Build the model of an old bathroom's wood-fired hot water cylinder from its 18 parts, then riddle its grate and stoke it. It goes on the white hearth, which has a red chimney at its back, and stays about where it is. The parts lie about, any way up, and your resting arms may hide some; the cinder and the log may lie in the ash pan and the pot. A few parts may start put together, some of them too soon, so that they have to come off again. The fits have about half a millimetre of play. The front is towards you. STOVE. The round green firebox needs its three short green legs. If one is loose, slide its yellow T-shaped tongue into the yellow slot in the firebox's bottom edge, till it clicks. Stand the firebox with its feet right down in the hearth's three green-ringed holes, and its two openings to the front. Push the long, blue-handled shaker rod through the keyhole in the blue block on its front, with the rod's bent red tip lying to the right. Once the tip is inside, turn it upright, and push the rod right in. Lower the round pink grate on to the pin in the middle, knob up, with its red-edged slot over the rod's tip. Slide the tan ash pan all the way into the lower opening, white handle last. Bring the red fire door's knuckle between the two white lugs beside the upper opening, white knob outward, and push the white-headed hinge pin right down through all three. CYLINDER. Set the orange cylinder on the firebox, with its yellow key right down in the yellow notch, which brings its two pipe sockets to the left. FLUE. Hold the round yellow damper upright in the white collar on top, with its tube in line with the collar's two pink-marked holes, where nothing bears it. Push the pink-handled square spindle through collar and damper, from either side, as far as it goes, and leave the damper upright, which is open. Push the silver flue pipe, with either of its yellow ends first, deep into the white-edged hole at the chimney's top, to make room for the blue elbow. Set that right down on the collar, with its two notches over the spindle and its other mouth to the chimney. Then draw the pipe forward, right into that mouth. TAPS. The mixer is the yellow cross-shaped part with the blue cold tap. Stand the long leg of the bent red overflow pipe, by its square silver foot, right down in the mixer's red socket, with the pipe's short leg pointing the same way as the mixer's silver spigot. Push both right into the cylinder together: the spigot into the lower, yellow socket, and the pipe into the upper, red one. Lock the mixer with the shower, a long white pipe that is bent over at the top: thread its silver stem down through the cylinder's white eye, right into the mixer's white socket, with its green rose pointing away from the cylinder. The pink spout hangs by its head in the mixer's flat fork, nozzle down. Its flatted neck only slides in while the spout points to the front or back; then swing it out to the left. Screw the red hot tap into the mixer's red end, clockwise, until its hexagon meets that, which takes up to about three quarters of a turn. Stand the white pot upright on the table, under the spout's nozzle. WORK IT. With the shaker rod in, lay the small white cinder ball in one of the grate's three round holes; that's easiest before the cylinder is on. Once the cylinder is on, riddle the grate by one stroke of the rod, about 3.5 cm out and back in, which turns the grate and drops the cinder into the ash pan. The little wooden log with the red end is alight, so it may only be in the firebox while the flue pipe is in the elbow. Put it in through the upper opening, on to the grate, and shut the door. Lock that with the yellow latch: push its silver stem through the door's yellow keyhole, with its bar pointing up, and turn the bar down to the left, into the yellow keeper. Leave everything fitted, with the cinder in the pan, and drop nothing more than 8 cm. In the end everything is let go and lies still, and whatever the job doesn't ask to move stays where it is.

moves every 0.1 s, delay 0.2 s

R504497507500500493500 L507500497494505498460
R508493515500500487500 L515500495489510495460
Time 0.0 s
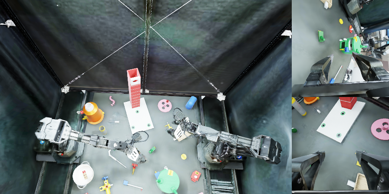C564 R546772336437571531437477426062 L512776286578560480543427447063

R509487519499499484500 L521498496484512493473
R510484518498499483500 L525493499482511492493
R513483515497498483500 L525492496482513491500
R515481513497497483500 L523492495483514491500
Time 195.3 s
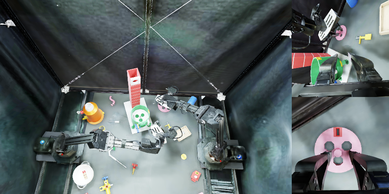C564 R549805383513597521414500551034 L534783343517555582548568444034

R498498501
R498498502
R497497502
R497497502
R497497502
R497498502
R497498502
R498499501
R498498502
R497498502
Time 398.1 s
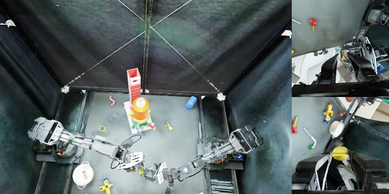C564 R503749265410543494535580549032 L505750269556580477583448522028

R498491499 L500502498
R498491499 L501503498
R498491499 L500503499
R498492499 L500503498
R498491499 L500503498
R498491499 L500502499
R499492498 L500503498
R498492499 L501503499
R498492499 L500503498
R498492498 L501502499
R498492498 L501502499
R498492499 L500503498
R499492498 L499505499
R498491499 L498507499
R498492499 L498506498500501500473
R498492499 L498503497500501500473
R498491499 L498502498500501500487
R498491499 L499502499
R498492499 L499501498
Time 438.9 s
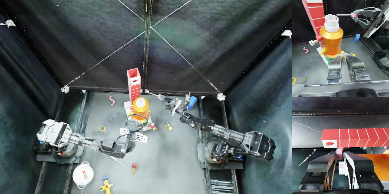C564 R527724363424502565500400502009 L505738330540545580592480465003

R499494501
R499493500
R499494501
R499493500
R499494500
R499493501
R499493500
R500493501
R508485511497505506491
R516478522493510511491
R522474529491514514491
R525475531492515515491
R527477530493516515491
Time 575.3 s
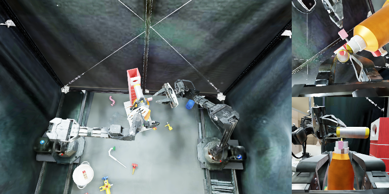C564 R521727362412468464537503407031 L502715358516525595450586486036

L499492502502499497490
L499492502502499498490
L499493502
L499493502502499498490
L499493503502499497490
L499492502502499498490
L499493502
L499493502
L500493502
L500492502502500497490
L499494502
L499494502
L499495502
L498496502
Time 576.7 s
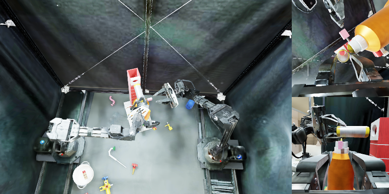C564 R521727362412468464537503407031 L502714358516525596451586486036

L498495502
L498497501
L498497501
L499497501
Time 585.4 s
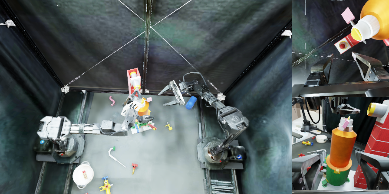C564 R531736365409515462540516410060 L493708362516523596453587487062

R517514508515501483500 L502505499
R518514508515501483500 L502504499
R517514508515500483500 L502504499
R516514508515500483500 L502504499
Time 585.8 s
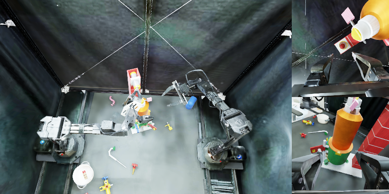C564 R537743366415540466545523414060 L493708362516523596453587487062

R516514507515500483500 L502505499
R516513507516500483500 L502505499
R516516505515500483500 L502505499
R516518504514500482500 L502504499
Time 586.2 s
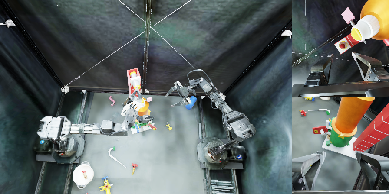C564 R544749368426563475551527418060 L493708362516523596453587487062

R517518503514500482500 L502505499
R517519503514500482500 L502504499
R517519504514499482500 L502504499
R517519505514499483500 L502504499
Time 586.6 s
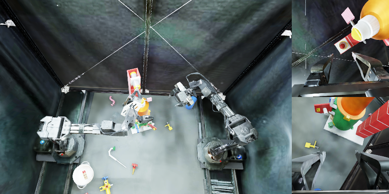C564 R551754370442581488557529423060 L493708362516523596453587487062

R517519504514500483500 L502504499
R517519504514500483500 L502504499
R516519504514499483500 L502504499
R516519505514499482500 L502504499
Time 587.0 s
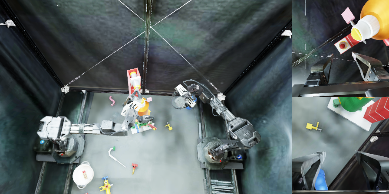C564 R557760372461592503563529428060 L493708362516523596453587487062

R517519505514499482500 L502505499
R517517505515499482500 L502504499
R517517505515498482500 L502505499
R517517505515498482500 L502505499
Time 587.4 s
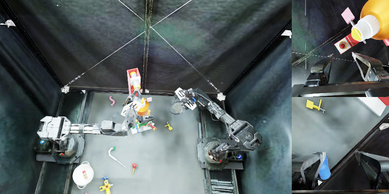C564 R564766374482597519569526432060 L493708362516523596453587487062

R517520506515498482500 L502505499
R517520506514498481500 L502504499
R517521505514497481500 L502505499
R517520505514497481500 L502504499
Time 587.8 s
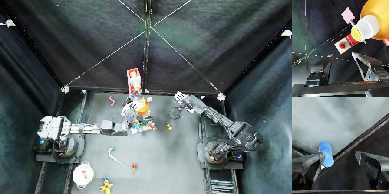C564 R571771376503593536574522436060 L493708362516523596453587487062

R517519505514497481500 L502504499
R518519505514497480500 L502505499
R518519505514497480500 L502504499
R518519505514497480500 L502504499
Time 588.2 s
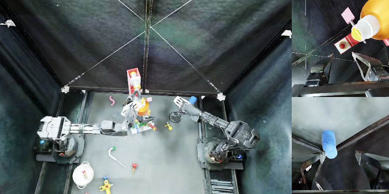C564 R577776378523583551578516439060 L493708362516523596453587487062

R516517505513496481500 L502504499
R515515505511497483500 L502504499
R511512503509497486500 L502504499
R510510502507497487500 L502504499
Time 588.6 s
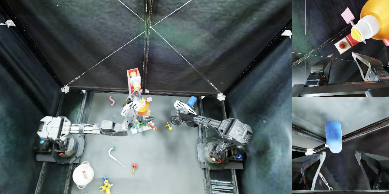C564 R584781380539567563580509441060 L493708362516523596453587487062

R508509501506497489500 L502504499
R507509501505497490500 L502504499
R506508501505497491500 L502504499
R506509501505498492500 L502504499
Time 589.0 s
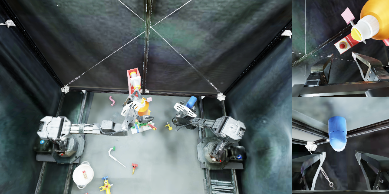C564 R587784381546556569582504442060 L493708362516523596453587487062

R505507500503498493500 L502504499
R502504500502498495500 L502504499
R500502500501498497500 L502504499
L502504499
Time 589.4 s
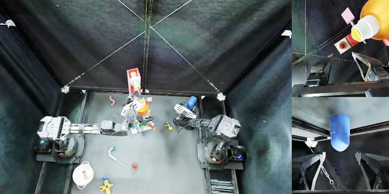C564 R589785382549549572582502443060 L493708362516523596453587487062

R500502499 L502504499
L502504499
R499502499 L502504499
L502504499
L502504499
R500502499 L502504499
R499502499 L502504499
R501502499 L502504499
R500502499 L502503499
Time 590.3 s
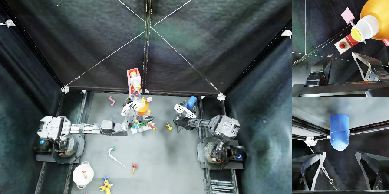C564 R589785382549548573582502443060 L493708362516523596453587487062

R500502499 L502504499
R500502499 L502504499
R500502499 L502504499
R504508505499500499500 L502504499
R507513511 L502504499
R507511511 L502504499
R507511511499501499500 L502504500
R507511511 L502503499
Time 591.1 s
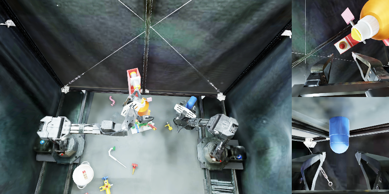C564 R590787383549548573583501444060 L493709362516523596453587487062

R506510512 L502503499
R506509510 L502503499
R503506507 L502503499
R503504507 L502503500
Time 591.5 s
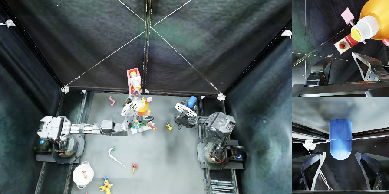C564 R592791386550549572582500443060 L493709362516523596453587487062

R503504507 L502503500
R504505508 L502502499
R504505508 L502502499
R503503506 L502503500
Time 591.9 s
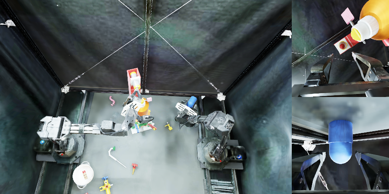C564 R593792388550548572582500443060 L493709362516523596453587487062

R501501502 L502502500
L502502500
L502503499
L502502499
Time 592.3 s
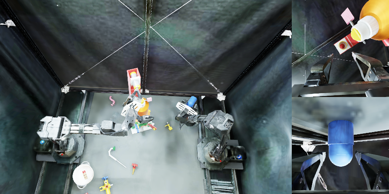C564 R594793389550548572582500443060 L493709362516523596453587487062

L502502499
L502503499
L502502499
L502502499
L502502499
L502502499
L502502499
L502503499
L502502499
L503503499
R501500500500500499460 L502502499
R500500501500500500460 L502502499
R501500500499500500460 L502502499
R501500500500501500460 L502502499
R500500500500500500460 L502502499
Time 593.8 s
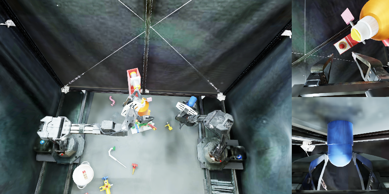C564 R594793389550548572582500443045 L493709362516523596453587487062

R501500500500500500460 L502502499
L502502499
L502502499
L502502500
L502502499
L502502499
hold
L502501499
L502501499
hold
L502502499
L502502499
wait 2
R499488500 L492512497498500496500
R499475501501500500490 L483524495496500491500
R499467502502499500490 L476529493494501488500
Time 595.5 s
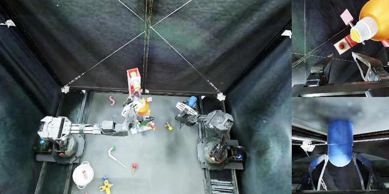C564 R594793389550548572582499443045 L494710362516523596454588486062

R498475501 L481519495496502491500
R494472499501497501490 L481520495495502491500
R489467497500494500490 L479526494494501488500
R487465497501493500490 L479526493494501487500
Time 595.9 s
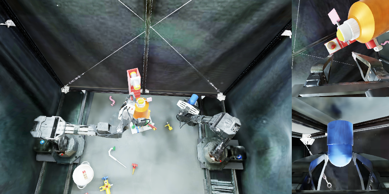C564 R594785390549547573583500444045 L488718361519527594463591481062

R481465495501493501490 L483524493495501489500
R477465494501492501490 L485522494495501489500
R474462493501491502490 L486522494495501488500
R480472495501494501490 L490515496497501492500
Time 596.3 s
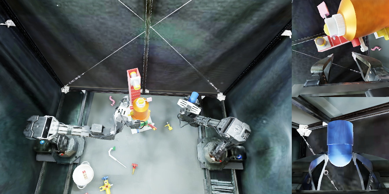C564 R591773388544547576587499451045 L482728359524531592479594474062

R479473495501495501490 L491514496497501492500
R476469494500494501490 L491515495495501490500
R471464492500492502490 L490517494494502489500
R477473494501494502490 L493512496496502492500
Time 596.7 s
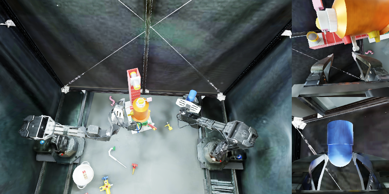C564 R585763386538547579590499457045 L478735357529533590491594468062

R477474494501495501490 L495511495497501492500
R475470494501495501490 L495512495496501491500
R471465492500493501490 L495513494495501489500
R477474494500495501490 L496509496496501492500
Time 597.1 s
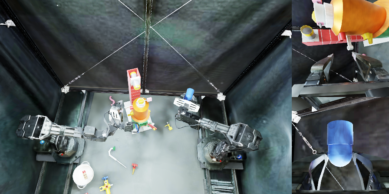C564 R578754384533547582593499463045 L476739355534535587503592462062

R476474493500495502490 L497509496496501492500
R473471492501494502490 L498509495495501491500
R470465491501493501490 L499510494495501489500
R476474493501495501490 L499507496497501493500
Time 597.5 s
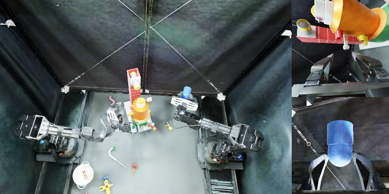C564 R571745382528548583595499469045 L476742354539536585514589456062

R475474492500495501490 L500507495497501493500
R472471492500495501490 L501505495495501490500
R467468490500493501490 L501506494494502488500
R475478493500495501490 L500504497497501493500
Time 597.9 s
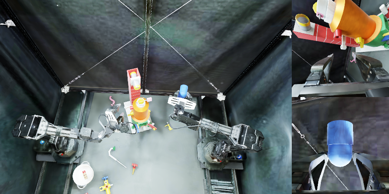C564 R564736379523547585597499474045 L476744352544536582525583451062

R475478493500495501490 L501503497497501493500
R471473492500494501490 L503503496496501491500
R467469489500493501490 L504503495495501489500
R474477491500495501490 L502502496496501493500
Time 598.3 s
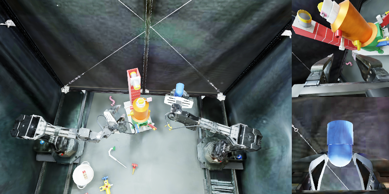C564 R556727377518548586598499479045 L477745350549535580535576445062

R474477491501495501490 L503500496497501493500
R471473491501494501490 L504500495496501491500
R466469489500493501490 L505499495495501489500
R474477491500495501490 L503501497497501493500
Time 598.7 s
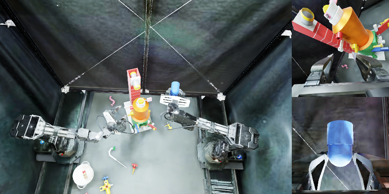C564 R548719375514548587599499485045 L478745349554533577543568441062

R474477490500495501490 L504498496497502493500
R471474489500494501490 L504497497496501491500
R466471487501492501490 L505495496494501489500
R474478490501494502490 L503497497496501493500
